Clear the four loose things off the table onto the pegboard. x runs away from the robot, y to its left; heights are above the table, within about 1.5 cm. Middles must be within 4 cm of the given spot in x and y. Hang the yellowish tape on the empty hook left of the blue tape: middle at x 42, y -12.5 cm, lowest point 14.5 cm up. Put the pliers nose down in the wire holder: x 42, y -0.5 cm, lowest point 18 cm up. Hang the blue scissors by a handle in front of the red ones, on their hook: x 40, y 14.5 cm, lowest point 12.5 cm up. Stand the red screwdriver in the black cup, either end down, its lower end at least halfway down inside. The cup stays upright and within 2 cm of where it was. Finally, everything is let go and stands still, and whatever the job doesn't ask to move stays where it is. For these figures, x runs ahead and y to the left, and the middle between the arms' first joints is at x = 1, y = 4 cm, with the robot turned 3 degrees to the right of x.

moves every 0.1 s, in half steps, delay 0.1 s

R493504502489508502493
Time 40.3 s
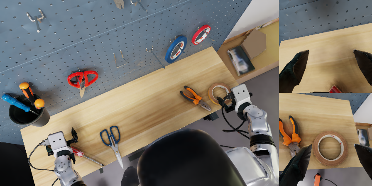C570 R590684320482566573589479541082e586637244 L421696281466551579594514532082e466647216

R488506504478518502493
R481506506471524504489
R478506507468524505492
R479508505467524507489
R480510501466524506492
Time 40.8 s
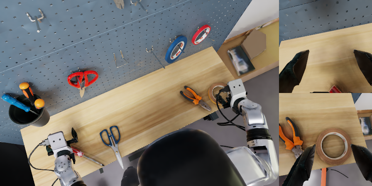C570 R588686322491578562594486531067e585638248 L421696281466551579594514532082e466647216

R481510499466526506488
R481510499466526504492
R487506495478516502500
R491506495478514502492
R490506498478516502492
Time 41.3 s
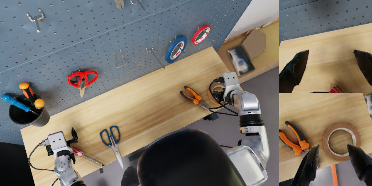C570 R585689322497589545598495517053e582639258 L421696281466551579594514532082e466647216

R488504504480516503500
R490506498478516502493
R485506499474518505493
R485506501479516505500
R493506497486510503500
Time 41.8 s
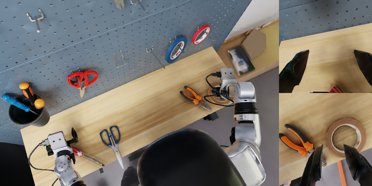C570 R583690323500595531600498505041e578638266 L421696281466551579594514532082e466647216

R497504497494504500500
hold
R496496505
R493496506
R493494508
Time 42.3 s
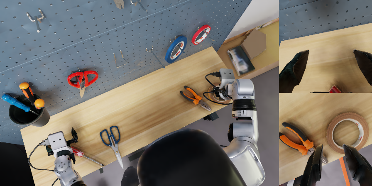C570 R583691321501597526600499501040e577638268 L421696281466551579594514532082e466647216

R495496507
R497498503
hold
hold
hold
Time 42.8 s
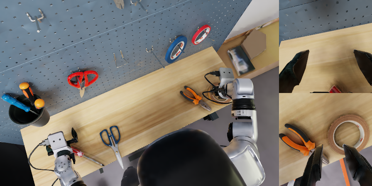C570 R583690322501596526600499502040e577638269 L421696281466551579594514532082e466647216

hold
R500520506
R498536510
R500544511
R500536506
R502530505
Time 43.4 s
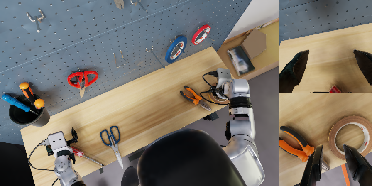C570 R582695324501596526600499501040e575638270 L421696281466551579594514532082e466647216

R501526503
R501524503
R499520502
R499520502
R500520500
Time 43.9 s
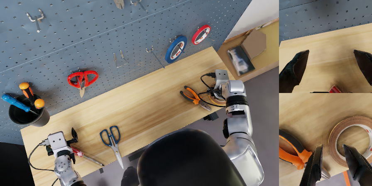C570 R582700325501596527600499501040e573638272 L421696281466551579594514532082e466647216

R502518501
R500512500500498500460
R500506500500498500460
R500502500500498500475
R500502500500498500483
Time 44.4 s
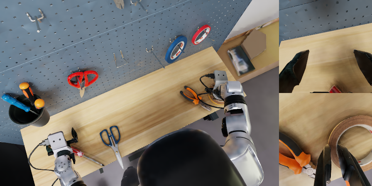C570 R583703325501596527600499501018e573638273 L421696281466551579594514532082e466647216

R500502500500498500483
R500502500500498500483
hold
hold
hold
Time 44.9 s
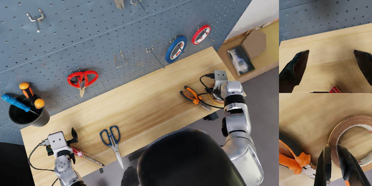C570 R582703326500596527600499502018e573638272 L421696281466551579594514532082e466647216

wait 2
R491464495514496503490
R483426494529490509490
R462398498542486514490
R444388511547484516490
R430400503547484516490
R429406496546486513490
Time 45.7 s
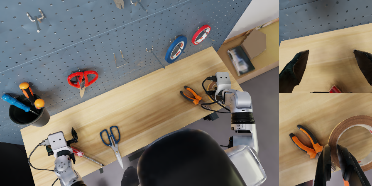C570 R576689323491588546599504512018e577643258 L421696281466551579594514532082e466647216

R422414492547486511490
R418416490545486511490
R416418490547486511490
R414418489547484511490
R412422484545484511490
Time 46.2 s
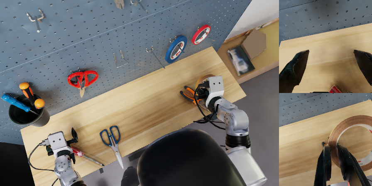C570 R557671320477568570597508524018e572647244 L421696281466551579594514532082e466647216

R412422484545484511490
R411424481545484511490
R411424481547484511490
R408424482546484513490
R406426482546484513490
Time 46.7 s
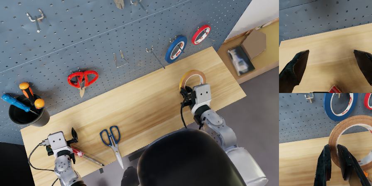C570 R538656315463541584592506538018e568647234 L421696281466551579594514532082e466647216

R410436483543484512490e493498491
R420448485534486511490e494502498
R432462487527490508490
R457474490517494506490
R465482491515496506490
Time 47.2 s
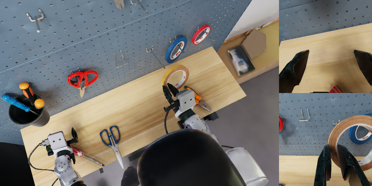C570 R521644313452515587588500548018e566647232 L421696281466551579594514532082e466647216

R468484494512496507490
R465484495514496508490
R470486495511496506490
R476488495509496505490
R481488495507498505490
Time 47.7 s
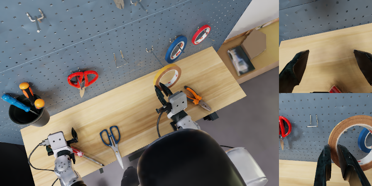C570 R515642312449506586586498551018e564648234 L421696281466551579594514532082e466647216

R481488495507498505490
R481488495507498505490
R481488495509498505490
R487490495507498505490
R491492496
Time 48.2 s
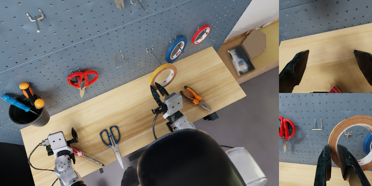C570 R511640311447501585585496553018e563649235 L421696281466551579594514532082e466647216

R495492496
R497492497
R497492497
R497492497
R497494497
R499496497
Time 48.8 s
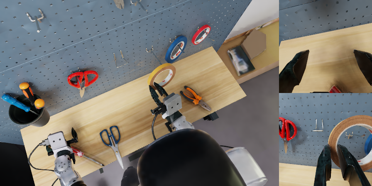C570 R510640311447499585585497553018e562649235 L421696281466551579594514532082e466647216

hold
hold
hold
hold
R487506527505508504490
R476512553511514506490
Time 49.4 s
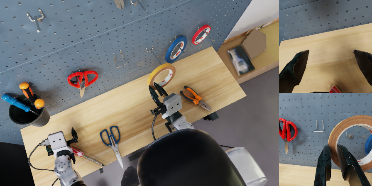C570 R510639311448498585585497552018e561649236 L421696281466551579594514532082e466647216

R476516553509514505490
R479526554504508500490
R477528562
R475526561
R480530559
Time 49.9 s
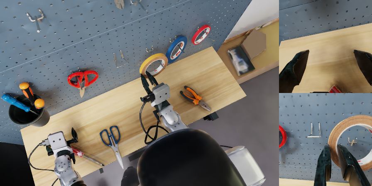C570 R503641323452491588588496547018e553652246 L421696281466551579594514532082e466647216

R486528554
R487526551
R491522541
R499520530
R509518523
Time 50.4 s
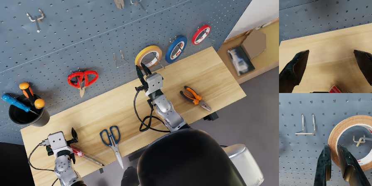C570 R500647333453493588588496547018e549651255 L421696281466551579594514532082e466647216

R512514519
R510508519
R511506517
R509506516
R511506517
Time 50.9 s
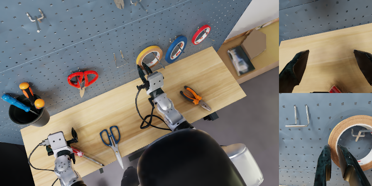C570 R501651336453493588588497547018e548650257 L421696281466551579594514532082e466647216

R510504514
R508500512
R505496510
R503496510
R503496508
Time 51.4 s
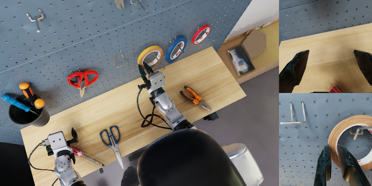C570 R502652337453493588588497547018e548650258 L421696281466551579594514532082e466647216

R503496508
R502498505
R500498504
hold
hold
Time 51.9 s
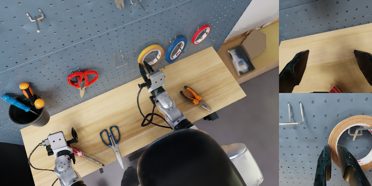C570 R502652338453493588588497547018e548650259 L421696281466551579594514532082e466647216

hold
hold
R500498500500500500523
R500498500500500500523
R500498500500500500518
hold
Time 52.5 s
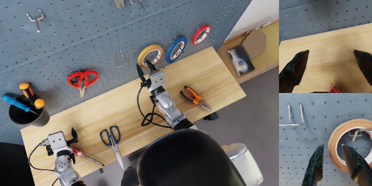C570 R502651338453492588588497547038e548650259 L421696281466551579594514532082e466647216

hold
hold
hold
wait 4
R513504473488496491500
R527508446477494483500
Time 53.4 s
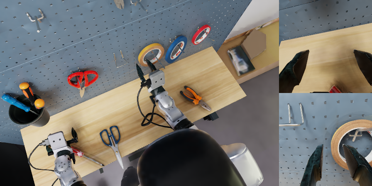C570 R503652337453494588588497547039e549650258 L421696281466551579594514532082e466647216

R520500448480492484500
R514494447480490484500
R523502440474488479500
R521504450479492483500
R526508459477490483500
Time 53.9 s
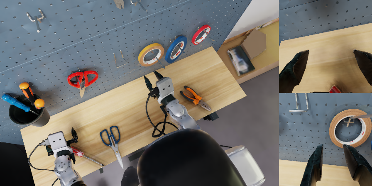C570 R509654326450516585585493552039e559651248 L421696281466551579594514532082e466647216

R541522460472490479500
R559534463466490472500
R569538471466490472500
R573544483465490474507
R577548489465492474507
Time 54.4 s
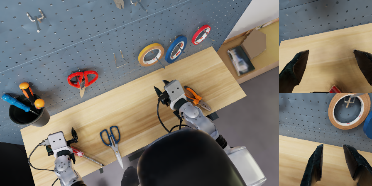C570 R519660319448543574578489561041e568649247 L421696281466551579594514532082e466647216

R557536496475496482500
R558536499475498482500
R566540500474496479500
R561536502477498481500
R561536502477498483505
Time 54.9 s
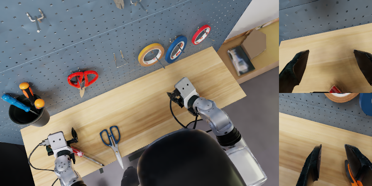C570 R531669318453565560572490568046e576645252 L421696281466551579594514532082e466647216

R568540502473496481505
R563534503477498483500
R564536501477498483500
R570538501474496479500
R562532504479498481500
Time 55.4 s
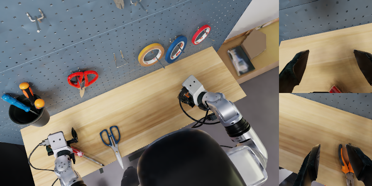C570 R542677317460580544567493574050e582640257 L421696281466551579594514532082e466647216

R557532502479498481506
R558532500479498481506
R563532503480496480500
R546522503488500487500
R541516505491500490500
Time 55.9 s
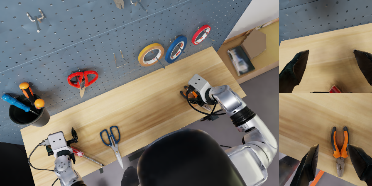C570 R553685316469591528562497578056e585634263 L421696281466551579594514532082e466647216

R538512508493500491500
R540512509493500489500
R536512507493502489500
R534508506495502490500
R531506508495502490500
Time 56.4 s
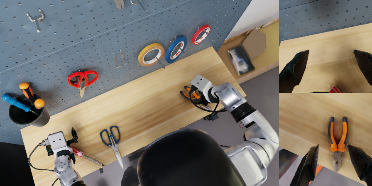C570 R557689316474594520560500580056e585632266 L421696281466551579594514532082e466647216

R531506508497500492500
R531506509497500492500
R529504509498502493500
R522500509500504494500
R520498510502504494500
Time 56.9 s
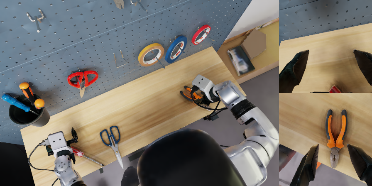C570 R560691316477596515559501581056e585631267 L421696281466551579594514532082e466647216

R517496511
R517494511
R515494510
R515494510
R514496509
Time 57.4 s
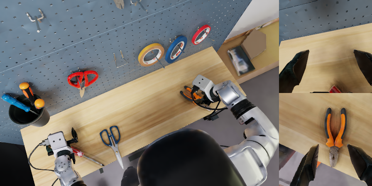C570 R561691316478596515559501581056e585631268 L421696281466551579594514532082e466647216

R508496507
R505496504
hold
hold
hold
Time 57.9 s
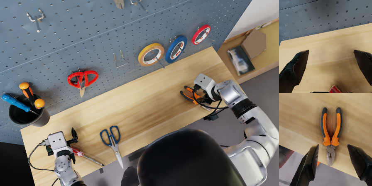C570 R563690317479596517560499580056e585631268 L421696281466551579594514532082e466647216

hold
R497522501
R497538503500502500500
R497548503
R497540501
R496532500
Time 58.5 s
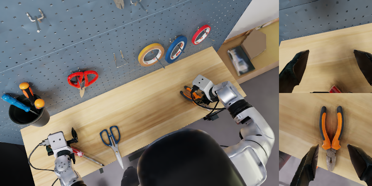C570 R563696318479596517561499579056e583633268 L421696281466551579594514532082e466647216

R494528500
R494524498
R494522498
R492522499
R492522499
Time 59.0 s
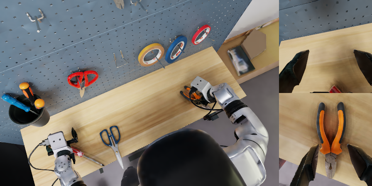C570 R562700318480596517562499579056e580635269 L421696281466551579594514532082e466647216

R494520498
R494514498497500501460
R493508497497500501460
R494506498500500500460
R496506499501498498460
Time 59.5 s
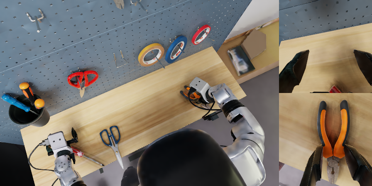C570 R562703318479596516562501579040e578636270 L421696281466551579594514532082e466647216

R496506499500498500461
R496506499501498498461
R496506499
R496506499
R496504499
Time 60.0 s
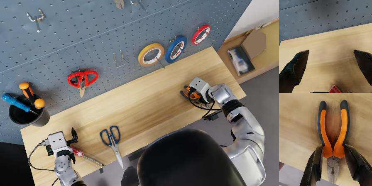C570 R562703318479596516562501579040e579636270 L421696281466551579594514532082e466647216

R496504499
R496506499
R496504499
R496504499
R496504499
R496504499
R496504499
R496506499
R496504499
R496504499
R488464498514502509490
R481426495525506518490
R460392498532508529490
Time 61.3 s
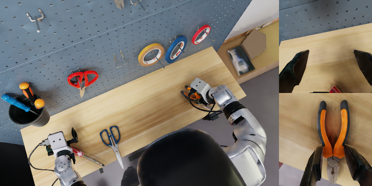C570 R563701317479596520562498578040e580636267 L421696281466551579594514532082e466647216

R443376515538508534490
R437376514538508534490
R441380510537508531490
R433382507537508531490
R437384504538508529490
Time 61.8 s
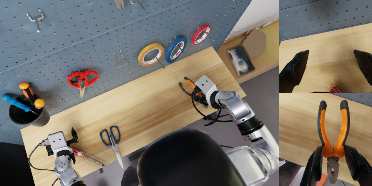C570 R553677317463581544569493572040e587635255 L421696281466551579594514532082e466647216

R437386502536508529490
R441390499536508529490
R441392497534506528490
R439390496535506526490
R440392494535506526490
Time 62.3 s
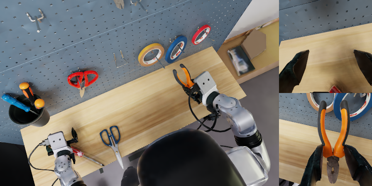C570 R540652318452557567576489564040e582640251 L421696281466551579594514532082e466647216

R439396492532506527490
R439402492533506525490e523480524
R430406488532502527490e556448534
R413416488531500535490
R407430490528502539490
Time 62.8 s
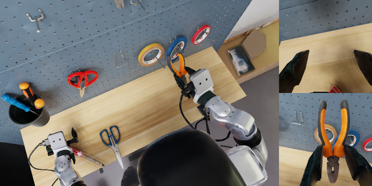C570 R529628318451527583582484554040e581640257 L421696281466551579594514532082e466647216

R410448496525504535490
R416466500524506526490
R432482500518506520490
R431486502521504517490
R424488503523504517490
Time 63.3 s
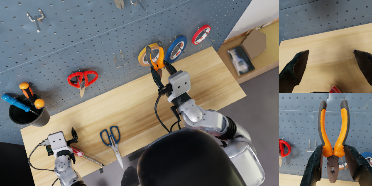C570 R512618319451500587587492549040e571643267 L421696281466551579594514532082e466647216

R424486503523504517490
R422486507523502517490
R426486510521502517490
R427484511521502517490
R452488501515498512490
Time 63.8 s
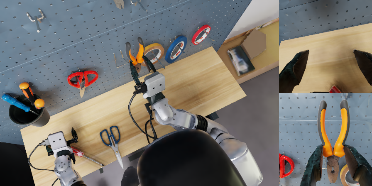C570 R497616322457482589590495543040e557646270 L421696281466551579594514532082e466647216

R465490508510498508490
R470486512506496507490
R468484516504496506490
R473484513504496506490
R477486510504496506490
